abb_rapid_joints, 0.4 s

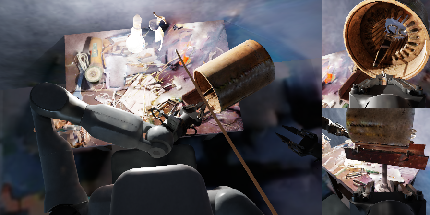R joints 34 -50 -70 98 53 0 -79, 217 -510 335, 64 56 -53, 66 -75 0, 39. L joints 150 80 -100 -122 -113 -10 -58, 354 -241 330, 54 -69 -48, -69 -69 22, 9. Camera 105 -43 1339, 24 -2 -97, -10 -100 0
T_ROB_R: MoveAbsJ [34.4,-49.7,-70.4,97.7,53.3,0.3,-78.9], vmax, fine, tool0;
T_ROB_R: g_MoveTo 39.2;
T_ROB_L: MoveAbsJ [150.0,79.6,-100.5,-121.7,-112.7,-10.4,-57.6], vmax, fine, tool0;
T_ROB_L: g_MoveTo 8.9;

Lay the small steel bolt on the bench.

T_ROB_R: g_MoveTo 40.3;
T_ROB_L: MoveAbsJ [148.5,75.5,-98.8,-126.8,-110.3,-9.4,-56.7], vmax, fine, tool0;
T_ROB_L: g_MoveTo 0.0;
